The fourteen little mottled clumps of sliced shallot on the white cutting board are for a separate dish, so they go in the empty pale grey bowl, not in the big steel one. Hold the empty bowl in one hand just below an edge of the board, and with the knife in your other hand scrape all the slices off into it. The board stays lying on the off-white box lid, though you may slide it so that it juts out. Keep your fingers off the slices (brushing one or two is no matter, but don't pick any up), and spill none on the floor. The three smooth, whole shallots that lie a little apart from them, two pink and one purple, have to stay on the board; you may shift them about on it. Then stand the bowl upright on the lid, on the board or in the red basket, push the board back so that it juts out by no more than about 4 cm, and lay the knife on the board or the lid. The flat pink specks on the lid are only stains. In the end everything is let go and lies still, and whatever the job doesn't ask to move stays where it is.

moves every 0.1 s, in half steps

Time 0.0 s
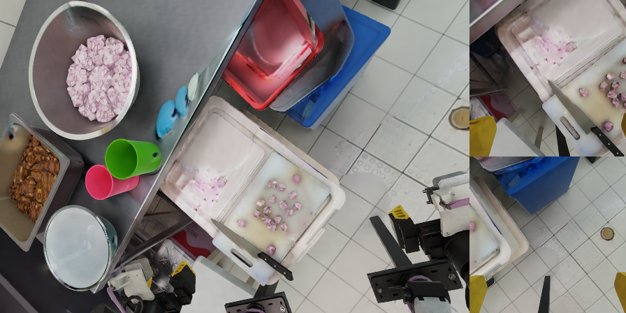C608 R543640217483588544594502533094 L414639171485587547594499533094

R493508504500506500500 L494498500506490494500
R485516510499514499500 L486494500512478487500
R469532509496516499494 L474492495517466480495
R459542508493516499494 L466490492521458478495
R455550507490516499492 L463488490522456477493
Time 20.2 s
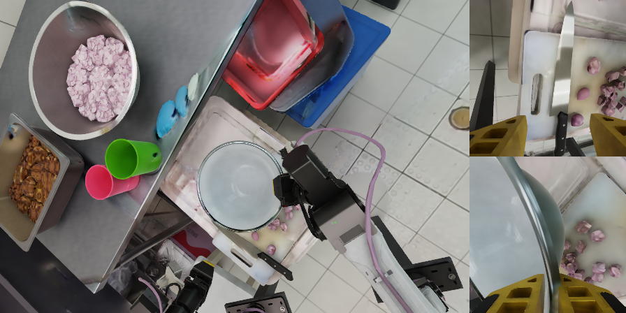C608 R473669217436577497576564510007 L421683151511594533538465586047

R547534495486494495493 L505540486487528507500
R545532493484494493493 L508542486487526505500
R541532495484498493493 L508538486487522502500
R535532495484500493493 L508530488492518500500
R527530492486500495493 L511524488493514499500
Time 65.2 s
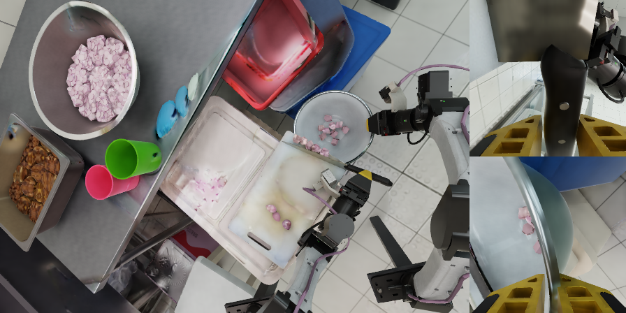C608 R528725255431572496572569507007 L527709221551536578507408538024

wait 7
L507504501497508500490
L514506500496512502490
L519504507496516502490
L521504509497518503490
L523502516499520501490
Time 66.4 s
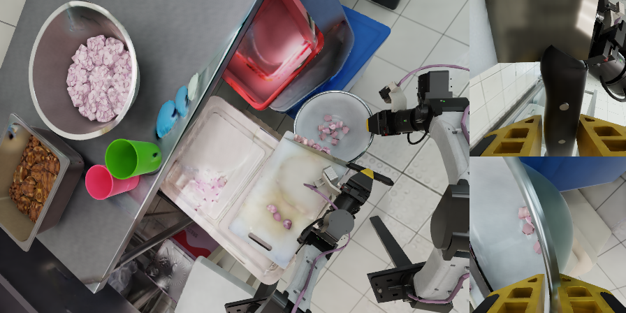C608 R528725255431572496572569507007 L528709222554538575510409539024

L526502519499520501490
L525500521499518501490
L520496519499516501490
L515478517500510500490
L500500500500500500490
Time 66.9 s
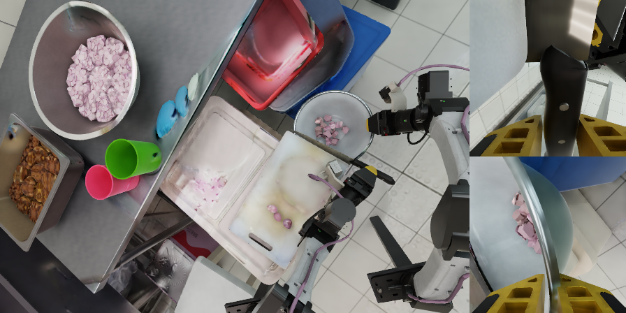C608 R528725255431572496572569507007 L530714223558546567518412544024

L500500500500500500490
L498508496
L499506499
L499506499
L500504500
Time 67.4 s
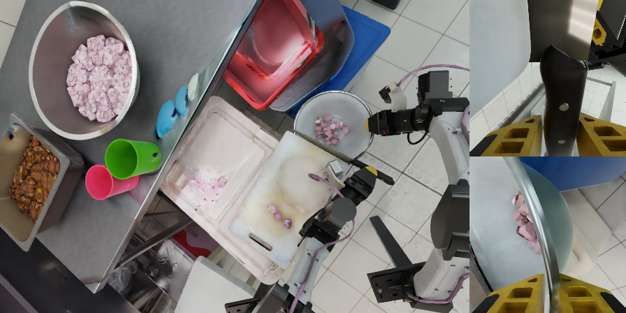C608 R528725255431572496572569507007 L530715223558546567520412543024

L500504500
L500504500
L500504500
hold
L500504500500498494490
L500502500500498494490
L500504500498498493490
L506482508505498489490
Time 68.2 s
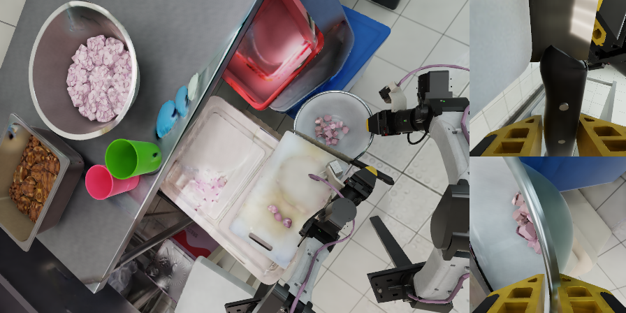C608 R528725255431572496572569507007 L530715223558546568520412543024

L510460515512498484490
L515442522515498484490
L516426527519500483490
R513498501499498501493 L516410527519500485490
R524498501496498504493 L516390527518500487490
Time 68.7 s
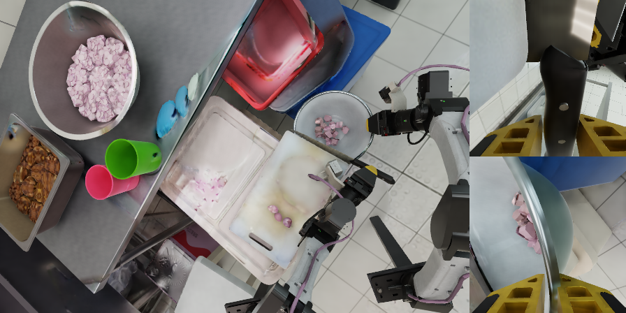C608 R528724255431572496572569508007 L530714223558545568518412543024

R541498512496500507493 L516368524517502488490
R559500526496502507493 L515346522517502488490
R547502517 L515346525522500485490
R524502504 L515348534531500485490
R503500489496496502493 L519348543539498482490
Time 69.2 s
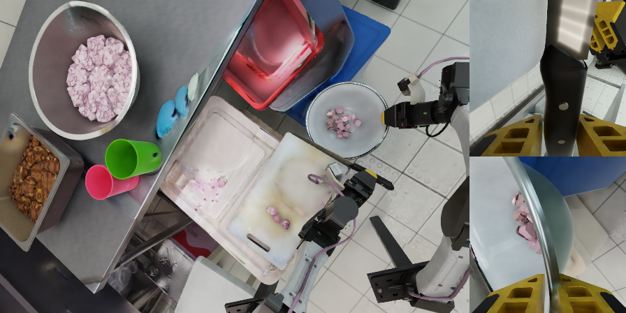C608 R537724259429570498570571505007 L530714220558554561521418554024

R491500486496494502493 L518346548542498482490
R490500490496496502493 L520346549543498481490
R493502493 L520346549545498482490
R494502494 L520348549545498482490
L518352548543498481490
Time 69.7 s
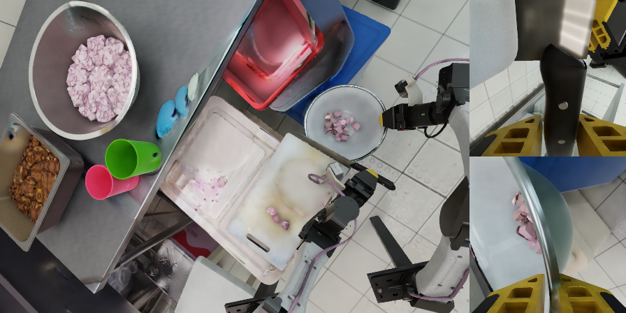C608 R536724258428570495569572505007 L531709221558552562520417552023

R521502512499502501493 L509356531536500485490
R545500529500504503493 L497382509524502492490
R555490536500508503493 L477440475504504504490
R560478530499512504493 L461492449486506514490
R544454512494514503493 L446536429472506520490
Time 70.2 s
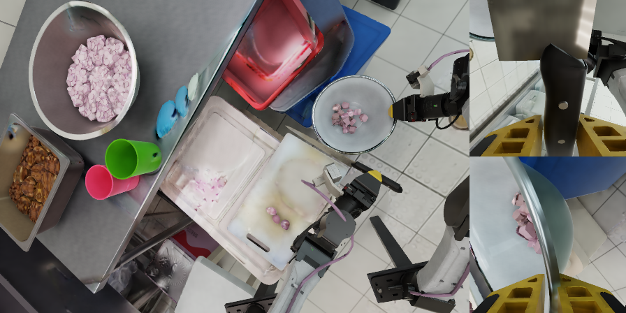C608 R543723264427569499569573504007 L528687221559544568517411543023

R523434499494512503493 L439558417464508523490
R507418493494510503493 L439564414462508525490
R500396492496510502493 L441558411462510525490
R496376493503508500493 L444552411464510523490
R491364492506508500493 L443552409462510522490
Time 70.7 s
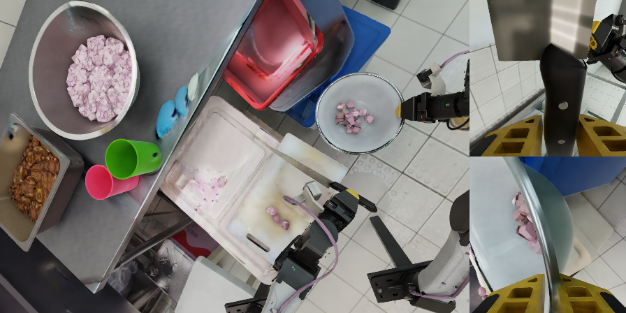C608 R545713262427568499568573498007 L515689208553563557528424558023

R483368481507504501493 L441554411462510522490
R475380468 L440556409461510524490
R469394457 L439556408459510522490
R469400454497500500493 L438556405459510522490
R468404455500498500493 L438556405459510522490
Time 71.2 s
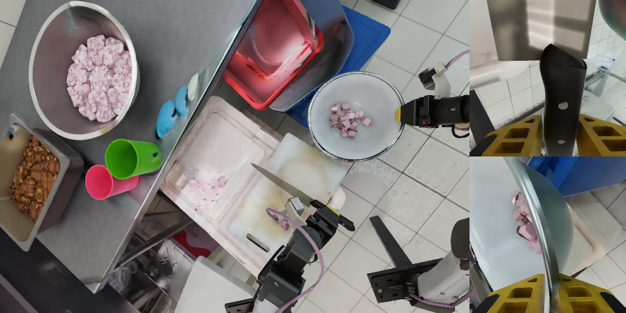C608 R540695258426567500567574500007 L503691195545578543538439570023

R469404457503498500493 L440556404458510524490
R462418456506494500493 L438554402458510524490
R458432454508490500493 L438552402458508524490
R447454449508486500493 L436552402458508524490
R439470445507482498493 L436552402455508524490
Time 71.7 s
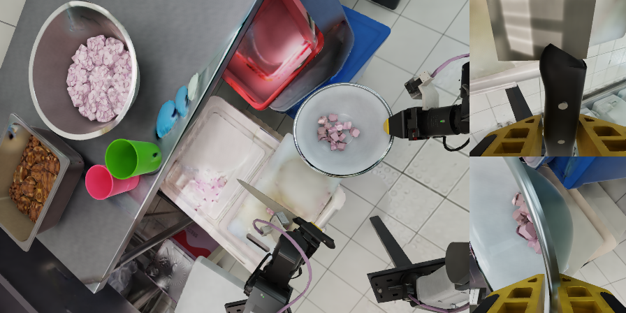C608 R531685250426567495567574506007 L492693182536589528546457578023

R436478442507480498493 L434552401455508524490
R437478445510480498493 L433550400455506524490
R439478445513482498493 L433546400455506524490
R441476446513482498493 L433544400455506524490
R441476449514482500493 L434546401457506525490
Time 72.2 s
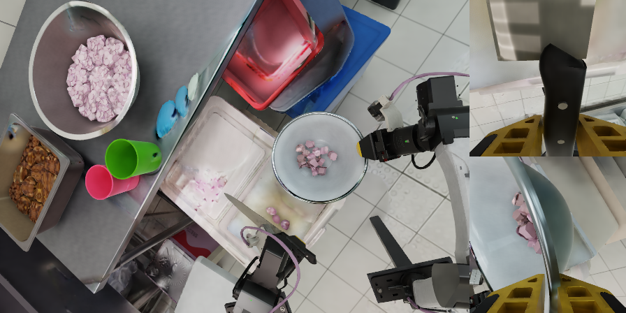C608 R517685237428567482565574515007 L480695170526596510552477583023

R441478452514482500493 L434546401457506525490
R445488456513484498493 L444542416462504519490
R448492462511486500493 L456536433466500515490
R468492478511492500493 L472532448473500511490
R479502488511496500493 L484530459479500508490
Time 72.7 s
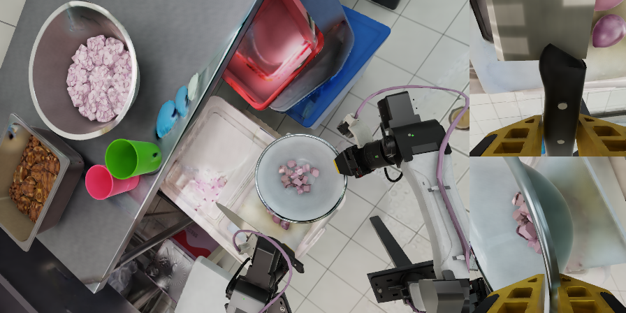C608 R506685228431567474562574525007 L473697162519598500554490584023

R487508493514498500493 L489528462480500506490
R489510495513500498493 L489528465482500505490
R490508496511500500493 L491526466483500506490
R493506499511500500493 L491526466483500506490
R497504500511500500493 L494522472485500505490
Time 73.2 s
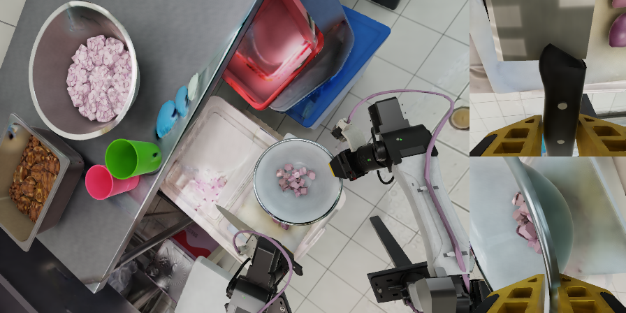C608 R503690226431567473562574527007 L472699160517598496554494584023

R499506501510500498493 L495516482489500503490
R499500501510502498493 L498512490493500502490
R500502497507502498493 L500508494
R504506493 L500504497
R504504493503502497493
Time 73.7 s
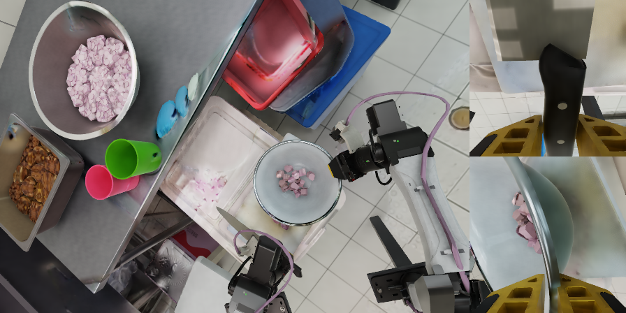C608 R503692225431567472561574527007 L472700158516598492554498584023

R503498497
R504494501506502497493
R504494501506502497493
R504494501506502497493
R504494501506502497493
R504494501506502497493
R504494501506502497493
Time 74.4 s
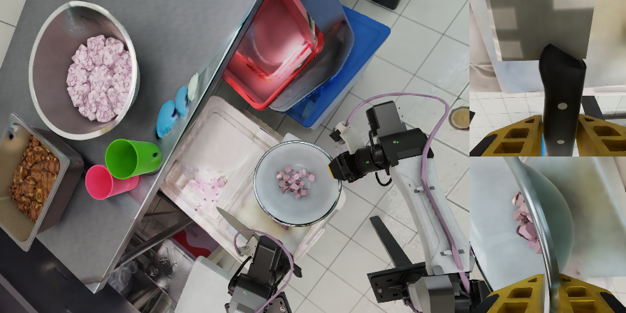C608 R503692224431567473562574527007 L472700158516598492554498584023

R504496501
R503500503
R503504503
R503504500
R501504499
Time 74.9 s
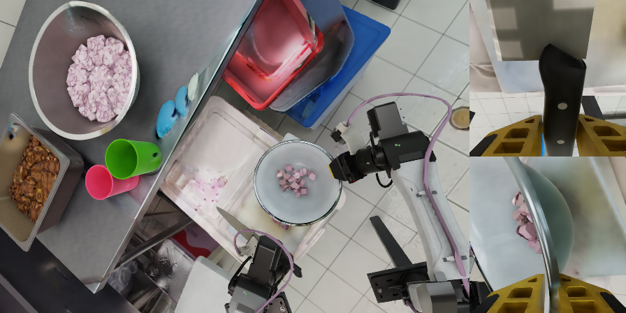C608 R503691225432568474562573528007 L472700158516598492554498584023

hold
hold
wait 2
R500500500500500500526 L503510511503500500490
R500500500499500501526 L505522521507500498490
R500500500500500500521 L503536525507500498490
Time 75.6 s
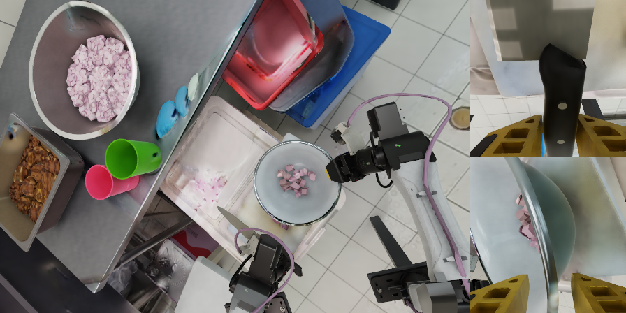C608 R503691225431568474562573528031 L472702158516598492554498584023

R503504500 L501544525508500497490
R503504500 L501542523507500498490
R503504500 L499540521507500498490
R518492495497496497500 L500532520507500498490
R532478489493494496500 L500528517507500498490
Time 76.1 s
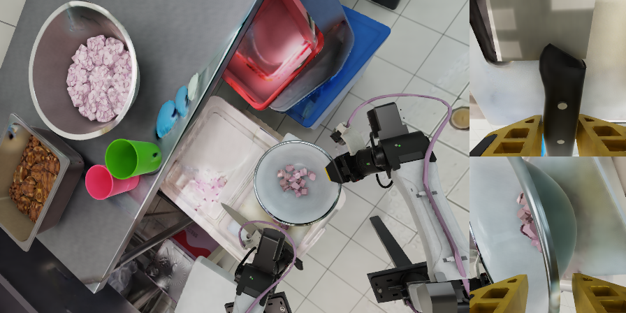C608 R503691224431568473562574528032 L472711159516598491554499584023

R548466502496494496500 L499522510504500498490
R556460520500496494500 L499518504503500500490
R549484538501496493500 L499510504
R536512549501494490500 L499510504
R521552556497492486500 L497510503
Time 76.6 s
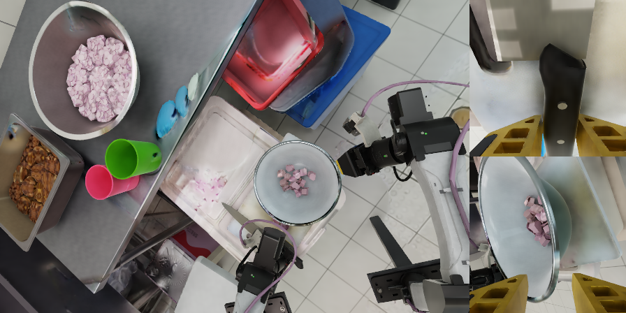C608 R509682230431568476561573531032 L471713159516598491554499584023

R514576561495494485500 L497508503
R510582565497494483500 L499510501500500500523
R509580569501494484500 L499508501500500500523
R508562552503494489500 L499508501500500500520
R507570539503496489500 L497502500
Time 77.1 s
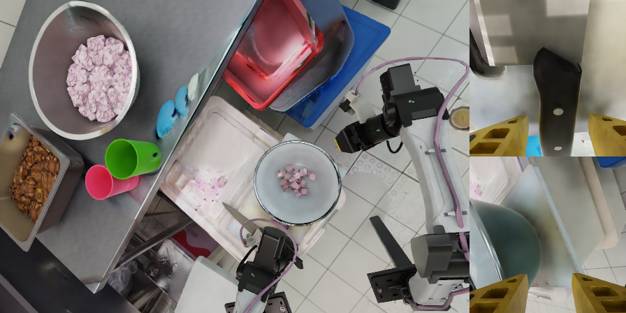C608 R509693243435572475564569533032 L472713159517598492554498584045

R504580534503496489500 L497502500
R499598533507496487500 L497502500
R495614526505494486500 L497502500
R493618510503494486500 L494486489494500503500
R494622500500494486500 L491470478490500504500
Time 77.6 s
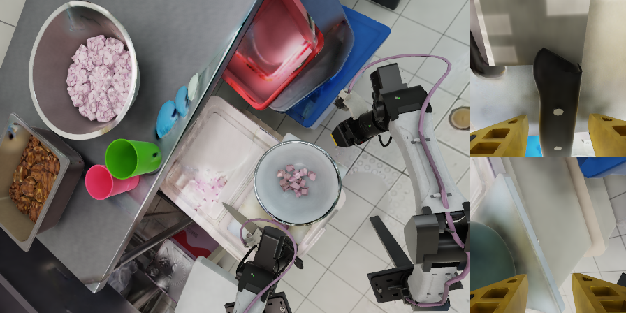C608 R508704246438575476566566537032 L472713159517598492554498584045

R494620494497498486500 L490446476490500504500
R494612494495498487500 L492422479492500503500
R490592493496500490500 L497402492
R487578490496502493500 L498396493
R483562483494502494500 L491402480499502499500
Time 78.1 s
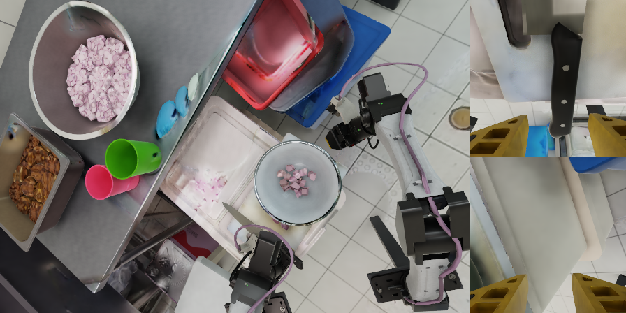C608 R504718244441577474567564538032 L470702158515598488554502584045

R478552482494502494500 L485408469
R474542481494502494500 L481412459
R471536478497502494500 L481412457499502499500
R473530474 L484420468506500497500
R472520471 L488428480508498497500
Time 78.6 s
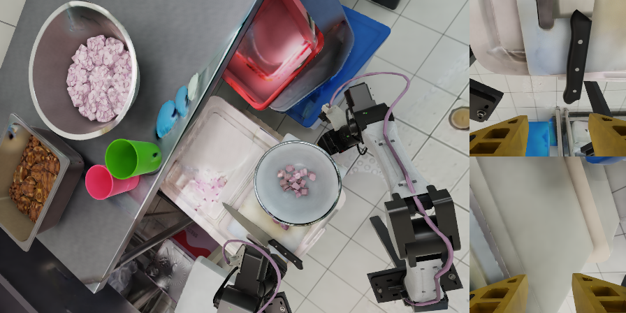C608 R499723240442577473568564536032 L467690154515598488554502584045

R474510467 L494448489508500497500
R466508454 L498464493
R460510440494496497500 L500474494
R457512432491494497500 L501476496
R464514427487494496500 L503476497
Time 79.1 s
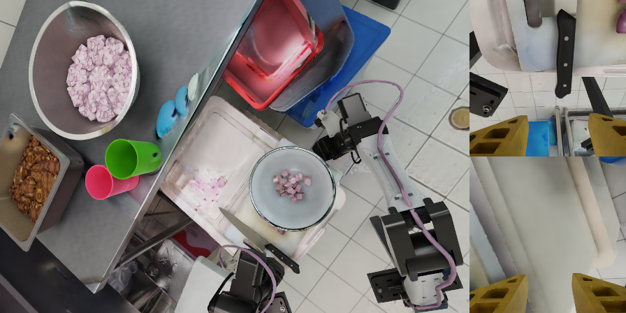C608 R495722236442578478569562538032 L466687152516598490554500584045

R473516424486492495500 L503476497
R483518437484492496500 L501478499
R489520448484494496500 L503484500
R512512453483490495500 L501494499
R533504454480488492500
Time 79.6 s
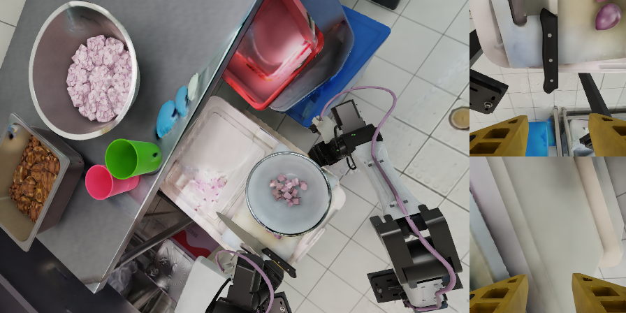C608 R493721233442578477568562539032 L466684152516598492554498584045

R553488462479488493500
R567474473477490492500
R552474483483492495500
R544468500491494497500
R535468503494496497500
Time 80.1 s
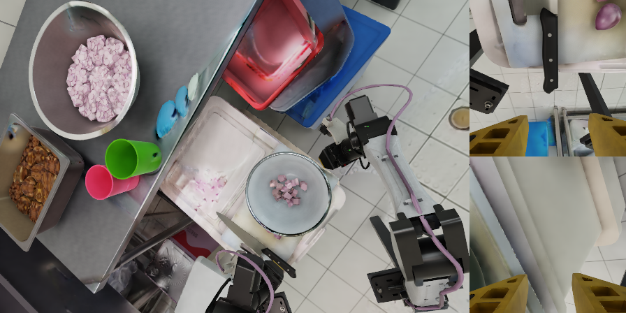C608 R501717230445577468568564536032 L466684152516598492554498584045

R534466508
R531468511
R526472514501498499500
R520476514503500500500
R516478515
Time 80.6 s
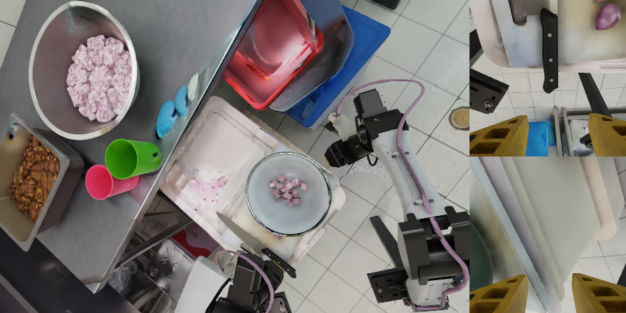C608 R504713232445577467568564535032 L466684152516598492554498584045

R516478518506500500500
R513478521506500500500
R515480519506502500500
R513482518
R512486514
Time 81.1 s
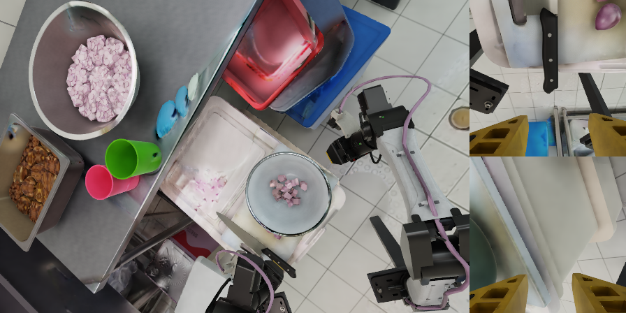C608 R505710234444577469568564535032 L466684152516598492554498584045

R509488511
R509490508
R509492508
R507494507
R507496504
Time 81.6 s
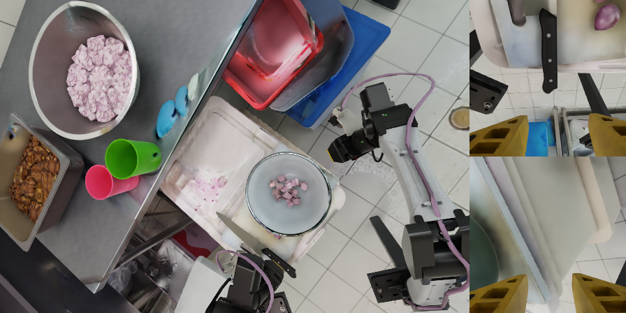C608 R506709235443577470568564535032 L466684152516598492554498584045

R504500501
R503500500
hold
hold
hold
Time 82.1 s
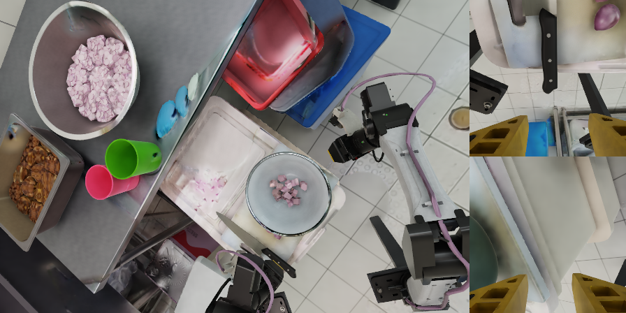C608 R507709235444577470568564536032 L466684152516598492554498584045

hold
hold
hold
hold
hold
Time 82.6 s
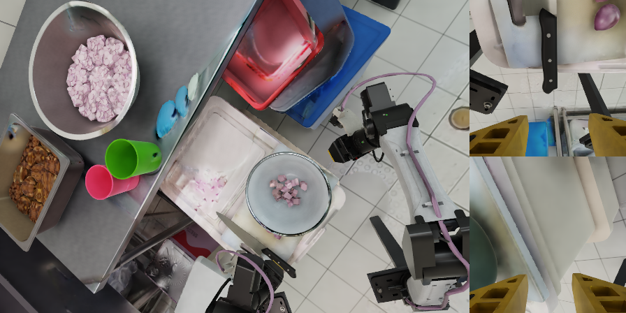C608 R507709235444577470569563536032 L466684152516598492554498584045

hold
hold
hold
hold
hold
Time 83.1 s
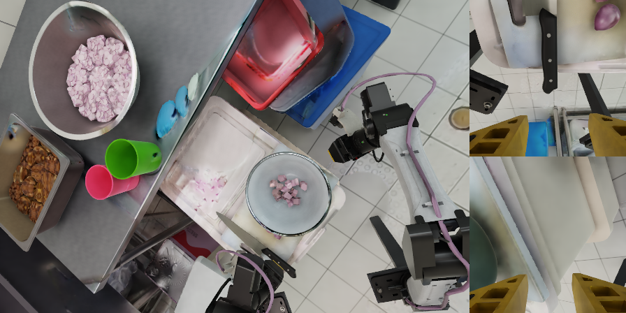C608 R507709235444577470569563536032 L466684152516598492554498584045

done
